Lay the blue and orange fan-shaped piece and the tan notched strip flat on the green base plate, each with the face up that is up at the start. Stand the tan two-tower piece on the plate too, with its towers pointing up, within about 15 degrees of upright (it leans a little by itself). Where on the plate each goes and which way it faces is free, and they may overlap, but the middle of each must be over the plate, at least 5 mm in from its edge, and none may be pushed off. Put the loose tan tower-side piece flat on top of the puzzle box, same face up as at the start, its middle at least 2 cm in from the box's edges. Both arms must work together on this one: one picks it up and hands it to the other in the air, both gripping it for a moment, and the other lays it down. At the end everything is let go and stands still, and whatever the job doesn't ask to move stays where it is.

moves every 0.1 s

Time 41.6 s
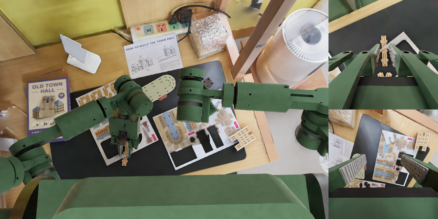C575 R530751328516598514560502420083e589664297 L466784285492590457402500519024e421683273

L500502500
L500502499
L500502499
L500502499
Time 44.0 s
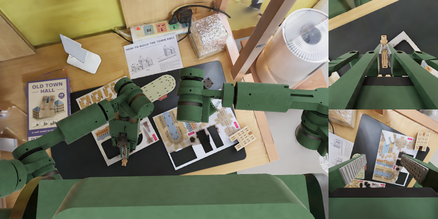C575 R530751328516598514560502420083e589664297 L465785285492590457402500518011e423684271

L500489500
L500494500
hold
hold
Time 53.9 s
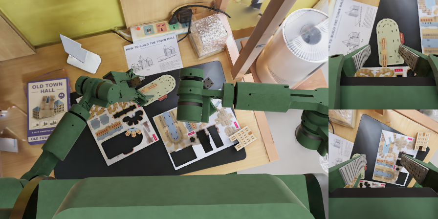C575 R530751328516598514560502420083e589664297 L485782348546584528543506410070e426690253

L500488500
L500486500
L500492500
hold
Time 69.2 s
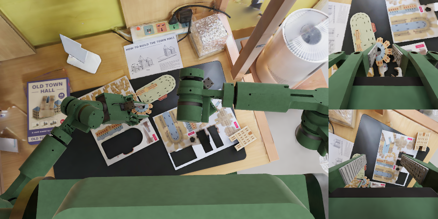C575 R530751328516598514560502420083e589664297 L482783326554582519528504404039e409696241

L500499502
hold
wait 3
L502500505502498499500
L503499509503496497500
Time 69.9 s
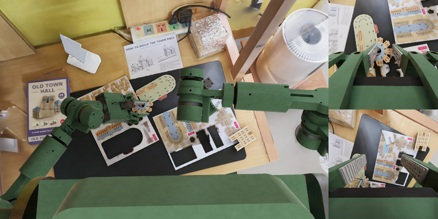C575 R530751328516598514560502420083e589664297 L483782328554581522530506405039e409696240

L502500505501497498500
L501500505501497499500
L502499507502496498500
L502500506501497498500
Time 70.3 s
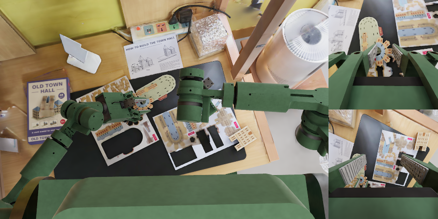C575 R530751328516598514560502420083e589664297 L484782331555579527535507407039e410696238

L501500505501497498500
L501499506501497498500
L501500505501497499500
L501499505
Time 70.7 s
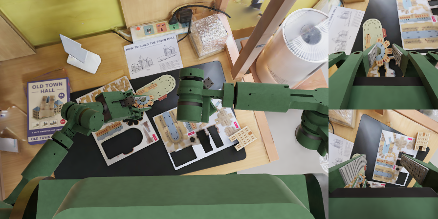C575 R530751328516598514560502420083e589664297 L484782333556577531539508408039e411696237

L501500504501498499500
L501500505501498498500
L501500503501498499500
L500499503
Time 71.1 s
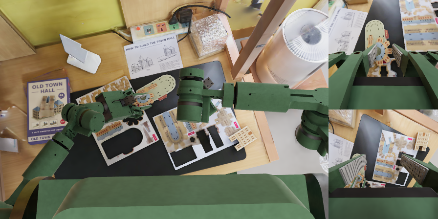C575 R530751328516598514560502420083e589664297 L484782335556576533541509409039e412696237

L500500502501499499500
L500500503501498499500
L500500502
hold
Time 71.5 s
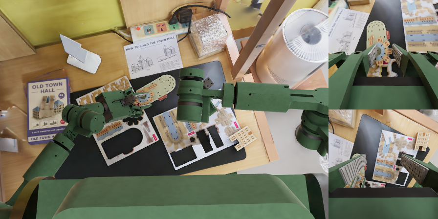C575 R530751328516598514560502420083e589664297 L484782336556575535543510410039e412696236

L500500502500499499500
L500500503
L500500503501499499500
L500500503
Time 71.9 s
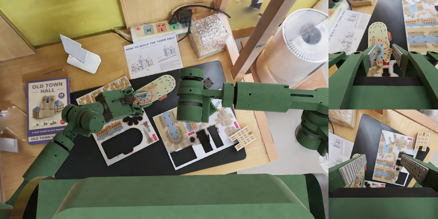C575 R530751328516598514560502420083e589664297 L484781337557574537545510411039e412696236

L500500501501499500500
L500499502501498500500
L501500502
L501500502500499499500
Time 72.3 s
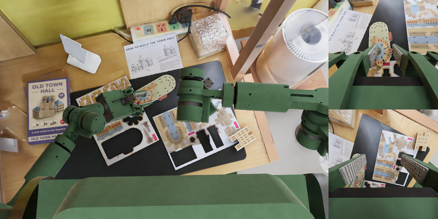C575 R530751328516598514560502420083e589664297 L485781338556573538546511412039e413696236

L500500502
hold
hold
hold
hold
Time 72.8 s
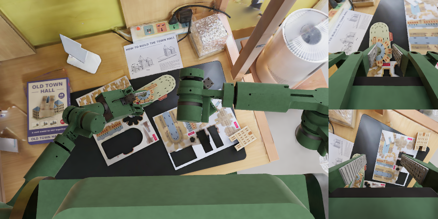C575 R530751328516598514560502420083e589664297 L485781338556573539547510412039e413696236

L500500500500500500532
L500500500500500500532
L500500500500500500525
L500500500500500500508
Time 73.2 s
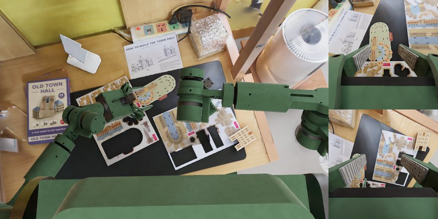C575 R530751328516598514560502420083e589664297 L485781338556573539547510412069e413696236

hold
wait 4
L500494500
L500488500
L500486500
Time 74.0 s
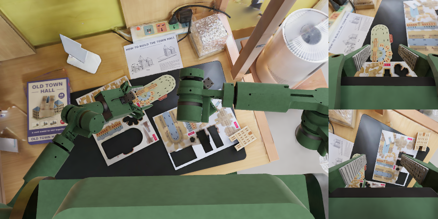C575 R530751328516598514560502420083e589664297 L484779338556573539547511412070e413696235

L500492500
hold
hold
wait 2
L495498498e497500495
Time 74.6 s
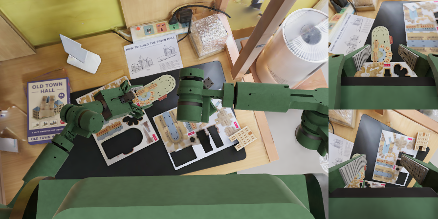C575 R530751328516598514560502420083e589664297 L484777338556573539547510412070e412696233

L483492493500499500500e489501487
L469485486e480502477
L462480480e474501472
L463476478e473499471
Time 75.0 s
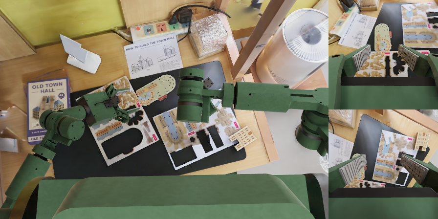C575 R530751328516598514560502420083e589664297 L471769331556573539547510413070e405696225

L470477479e477498475
L481485486e485498484
L493494494e494499494
hold
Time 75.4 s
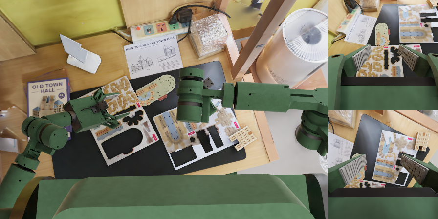C575 R530751328516598514560502420083e589665297 L465764326556573539547510413070e400696219

hold
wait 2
R513510496501502498500e506506497
R545536482504505493500e523521486
R576560458506506488500e541535472
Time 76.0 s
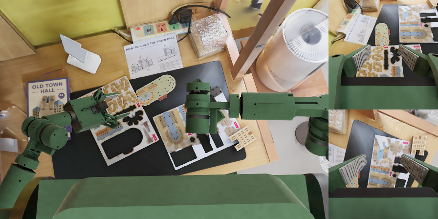C575 R544762323523596518556502417083e596670293 L465764326556573539547510413070e400696219

R586566433506505487500e549539461
R575555424504503491500e546532459
R548534442501501495500e532519471
R519513475e513507488
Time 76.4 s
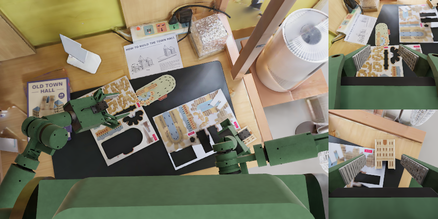C575 R570781299535591522553500415083e611681280 L465764326556573539547510413070e400696219

R503502495
hold
hold
hold
R500502501500500500491
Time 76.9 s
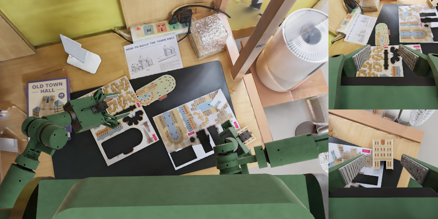C575 R570781299535591521553500415083e612682280 L465764326556573539547510413070e400696219

R501504501500500500491
R501504501500500500493
R501503501
R501503500
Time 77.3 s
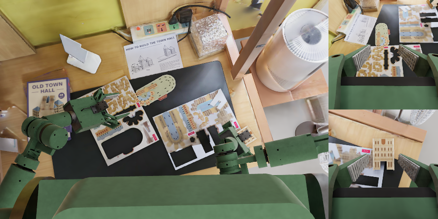C575 R570782299535591521552500415073e612682279 L465764326556573539547510413070e400696219

R501503500
R501502501
R501502501
R501502500
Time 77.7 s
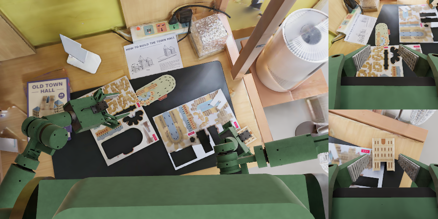C575 R571783299535591521552500415073e612682279 L465764326556573539547510413070e400696219

R501502500
R501502500
R501502501
R501502501
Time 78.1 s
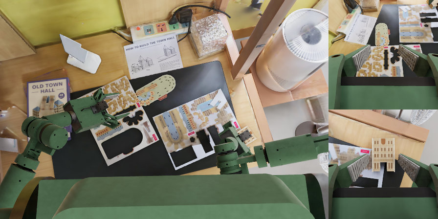C575 R571784300535591521552500415073e612682279 L465764326556573539547510413070e400696219

R501502500
R501502500
R501502501
R501502501
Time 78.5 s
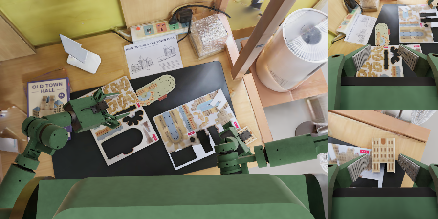C575 R571785300535591521552500415073e612682279 L465764326556573539547510413070e400696219

hold
hold
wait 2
R500500500500500500495
R500500500500500500495
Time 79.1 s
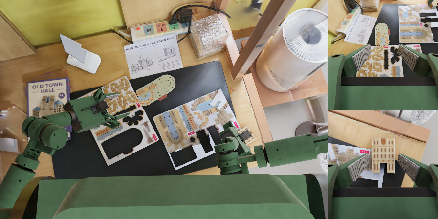C575 R571785300535591521552500415071e612682279 L465764326556573539547510413070e400696219

R500500500500500500495
R500500500500500500493
R500500500500500500493
R500500500500500500493
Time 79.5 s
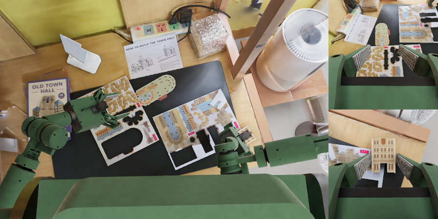C575 R571785300535591521552500415062e612682279 L465764326556573539547510413070e400696219

R500500500500500500493
R500500500500500500493
R500500500500500500493
R500500500500500500493
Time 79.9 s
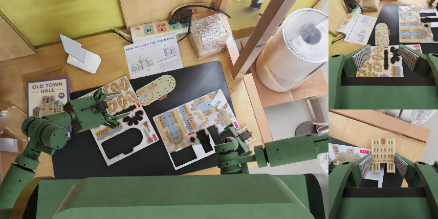C575 R571785300535591521552500415053e612682279 L465764326556573539547510413070e400696219

R500500500500500500493
R500500500500500500493
R500500500500500500493
R500500500500500500495
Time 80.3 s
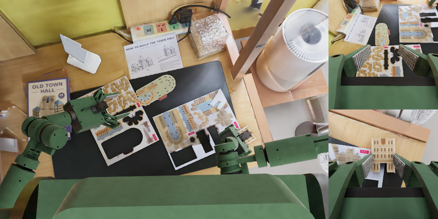C575 R571785300535591521552500415048e612682279 L465764326556573539547510413070e400696219

R500500500500500500495
R500500500500500500506
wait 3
R500494500
R500488500
R499486500
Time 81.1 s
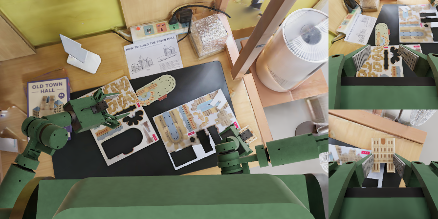C575 R572782300535591521553500415048e613681280 L465764326556573539547510413070e400696219

R499486500
R500487500
R500487500
R500488500
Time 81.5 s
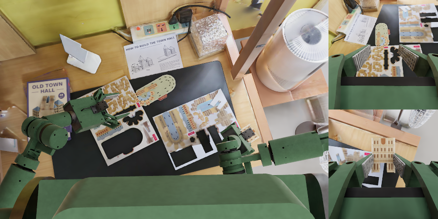C575 R572776300535591521553500415048e614681281 L465764326556573539547510413070e400696219

R499494501
hold
hold
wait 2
R498500500499500501500e501500500
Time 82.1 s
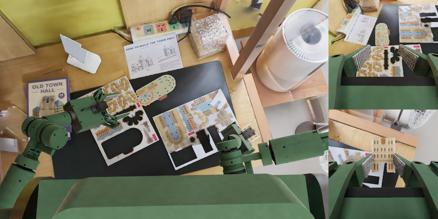C575 R571775300535591521553500415048e614680281 L465764326556573539547510413070e400696219

R493501501498500503500e500500499
R485501503497501504500e498501499
R477502504496502506500e495502498
R469502505495502510500e495503497
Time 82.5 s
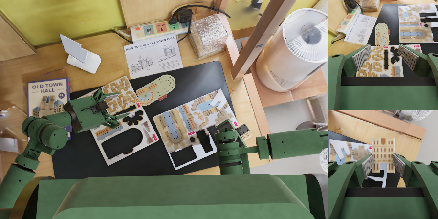C575 R563776301527595515551499414048e613681280 L465764326556573539547510413070e400696219

R463500507494502512500e495503496
R457498509493502514500e492504495
R451496512492502516500e491504495
R448494514492503518500e490505494
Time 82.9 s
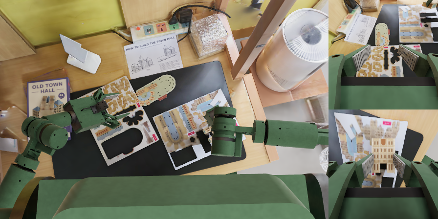C575 R543775305505600503548501412048e609683278 L465764326556573539547510413070e400696219

R445490517493504521500e490506492
R444486520493505523500e490506491
R444483524494506524500e488506490
R446480528496507526500e488507489
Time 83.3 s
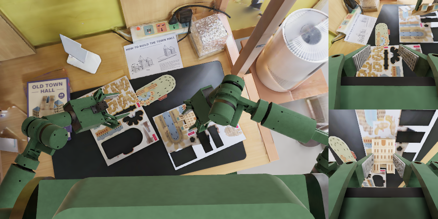C575 R521770313475597495542506409048e605685275 L465764326556573539547510413070e400696219

R450478531497508527500e488507488
R457477534497509526500e486507488
R463478537498511525500e484506487
R470480539499514525500e485507485
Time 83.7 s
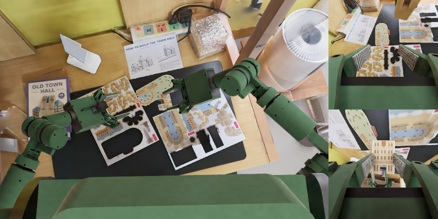C575 R500759330434575499520517404048e599688268 L465764326556573539547510413070e400696219

R479483539500515524500e485507484
R487489538500517521500e485506484
R494495536500518519500e484505484
R501502532500518517500e484504484
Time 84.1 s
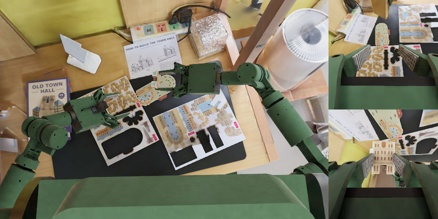C575 R495755347416552519489519402048e593690261 L465764326556573539547510413070e400696219

R505508526498519514500e484504484
R508514520497519512500e485503484
R509518514497518510500e485502485
R510522507496516507500e486501486
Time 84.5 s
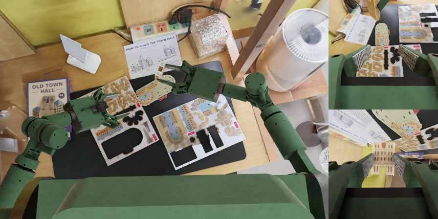C575 R499761355417539541460511409048e586692255 L465764326556573539547510413070e400696219

R509524502496514505500e487501488
R507523499496513504500e489500489
R505521496496511504500e491500490
R504518494496508503500e492500493
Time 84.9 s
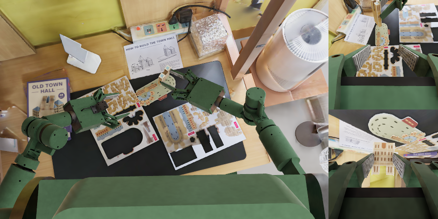C575 R502771355424537553444503417048e582692251 L465764326556573539547510413070e400696219

R503513495497506501500e494500494
R501507497498503500500e497500496
R500502498e499500499
hold
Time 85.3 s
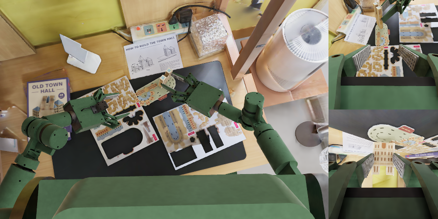C575 R503773354426538555441500420048e581692249 L465764326556573539547510413070e400696219

hold
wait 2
R500502500
R500503500500500499500
R500503500
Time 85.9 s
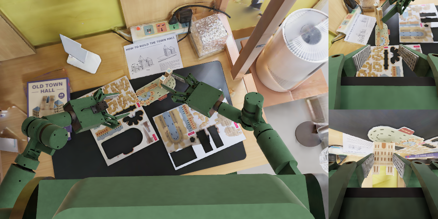C575 R503774354426539555441501420048e581692249 L465764326556573539547510413070e400696219

R500502499500500499500
R501502500501500498500
R500503500
hold
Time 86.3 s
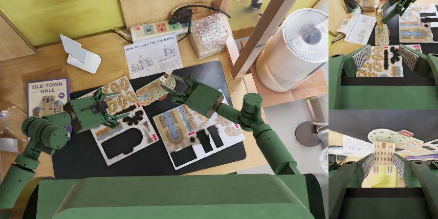C575 R503775354427540555441502420048e581692249 L465764326556573539547510413070e400696219

R500501500
R501502500500500498500
R501502500
R500502499
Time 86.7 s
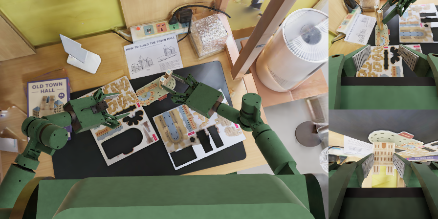C575 R503776354427541555441503420048e580691249 L465764326556573539547510413070e400696219

R500502500500500499500
R500502500
R500502499500500499500
hold
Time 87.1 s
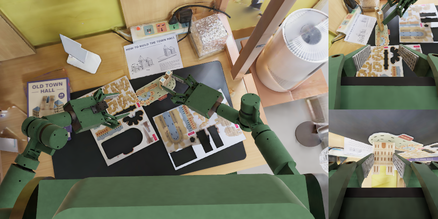C575 R503777354428542555441504420048e580691249 L465764326556573539547510413070e400696219

hold
hold
hold
R500500500500500499532
R500500500500500499532
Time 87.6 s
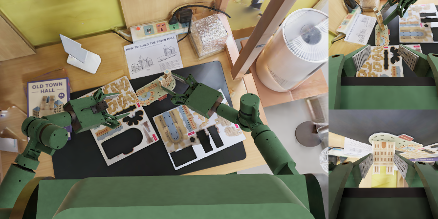C575 R503777354428542555441504420053e580691249 L465764326556573539547510413070e400696219

R500500500500500500526
R500501500500500500509
hold
hold
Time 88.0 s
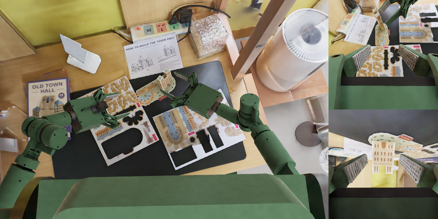C575 R503777353428542555441504420078e580691249 L465764326556573539547510413070e400696219

hold
hold
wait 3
R504496497
R508493494
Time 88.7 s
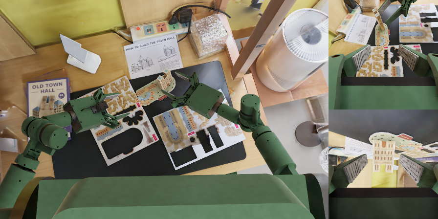C575 R504776353428542555440504420078e580692247 L465764326556573539547510413070e400696219

R509493492
R509493492
R509493492
R507494494
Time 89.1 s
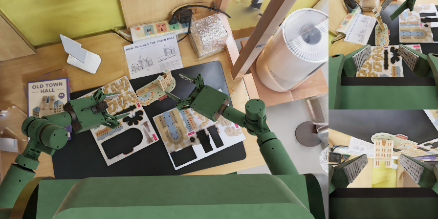C575 R508772350428542555441504420078e581692240 L465764326556573539547510413070e400696219

R506493495
R506491495
R506490494
R506489494
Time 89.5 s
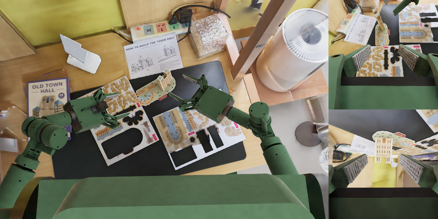C575 R511768348428542555441504420078e581693235 L465764326556573539547510413070e400696219

R506490494
R504495497e506501493
Re506501498
hold
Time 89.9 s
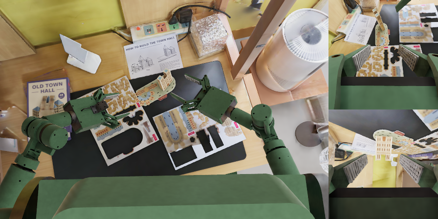C575 R512766347428542555441504420078e583693232 L465764326556573539547510413070e400696219

hold
hold
hold
hold
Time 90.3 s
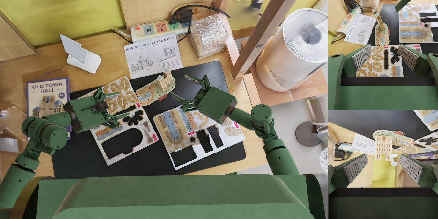C575 R512766347428542555441504420078e583693232 L465764326556573539547510413070e400696219

hold
hold
hold
hold
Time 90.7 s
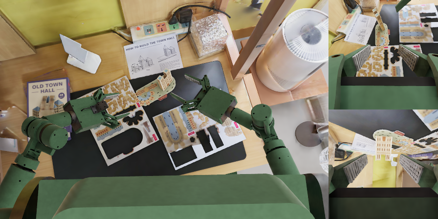C575 R512766347428542555441504420078e583693232 L465764326556573539547510413070e400696219

hold
hold
hold
hold
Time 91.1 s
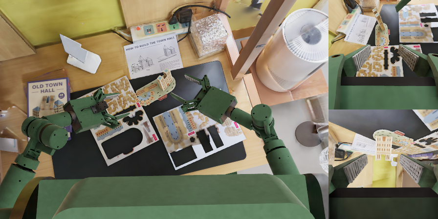C575 R512766347428542555441504420078e583693232 L465764326556573539547510413070e400696219

hold
hold
hold
hold
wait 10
done
